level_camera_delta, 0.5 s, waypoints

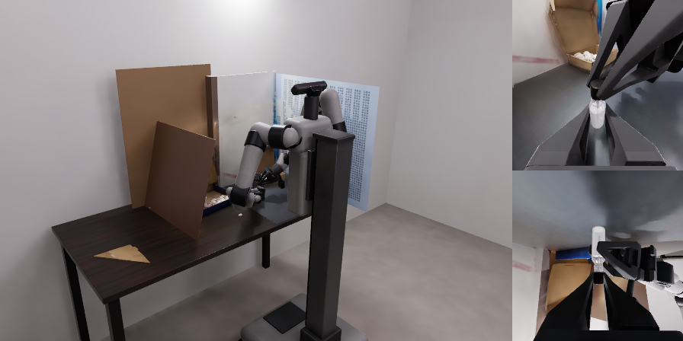R 22 761 1892, -77 55 -31, 37 0 -93, 15. L 16 809 1888, 25 26 93, 97 0 -26, 21. Camera 845, 0 34 94, 100 0 0

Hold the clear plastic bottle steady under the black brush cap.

R503508500501499499494 L503500500500500499495
